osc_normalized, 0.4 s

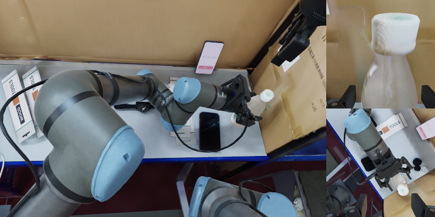R 335 -356 432, 0 0 -100, 84 -54 -1, 63. L 347 -466 126, 0 -94 -34, -100 0 1, 87. Camera 0 -5 825, 43 -17 -89, -6 -99 16

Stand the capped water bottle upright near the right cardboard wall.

[0.000, 0.000, 0.000, 0.000, 0.000, 0.000, -0.44, -0.001, 0.268, 0.089, 0.000, 0.000, 0.000, -1.00]
